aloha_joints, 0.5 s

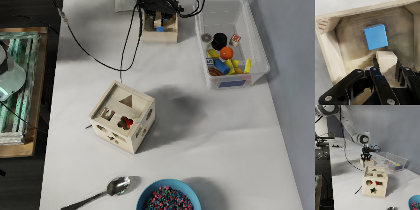R joints 10 23 6 -111 -3 133 -56, 591 165 26, -4 1 -100, -96 27 4, 28. Camera 530 -640 884, 3 46 -89, 100 -7 0
[0.166, 0.410, 0.107, -1.937, -0.044, 2.330, -0.985, 0.32]

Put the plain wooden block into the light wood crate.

[0.162, 0.414, 0.111, -1.944, -0.075, 2.370, -0.942, 0.48]
